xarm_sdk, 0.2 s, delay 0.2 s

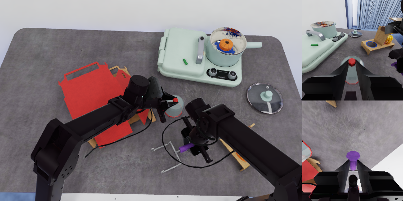R 231 -159 71, -6 19 -98, -92 -39 -2, 20. L 396 -117 117, 22 -89 -40, -97 -24 0, 19. Camera 0 2 850, 48 -4 -88, -2 -100 3
right.set_servo_cartesian([231.3, -158.6, 71.4, -178.7, 11.5, -66.6])
right.set_gripper_position(191)
left.set_servo_cartesian([395.7, -116.8, 116.6, -179.6, -66.7, -76.5])
left.set_gripper_position(187)

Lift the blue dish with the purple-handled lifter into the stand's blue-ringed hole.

right.set_servo_cartesian([256.6, -195.9, 145.3, -176.1, -2.2, -62.9])
right.set_gripper_position(0)
left.set_servo_cartesian([395.7, -116.7, 116.5, -179.6, -66.7, -76.5])
left.set_gripper_position(0)
